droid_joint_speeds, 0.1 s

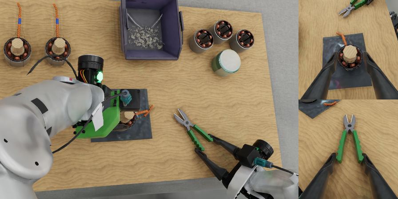R joints -44 -55 114 2 69 -21 -41, 197 -160 26, 69 55 -47, 63 -78 0, 40. L joints -83 24 -128 23 -57 -27 -21, 258 26 83, -9 -79 -61, -99 11 0, 40. Camera 161 202 712, 18 -33 -93, -10 -94 32

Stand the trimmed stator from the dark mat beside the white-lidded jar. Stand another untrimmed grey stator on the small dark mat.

[0.00, 0.00, 0.00, 0.00, 0.01, 0.00, -0.01, 0.00, -0.11, 0.13, -0.01, -0.19, -0.01, 0.00, 0.05, 0.00]
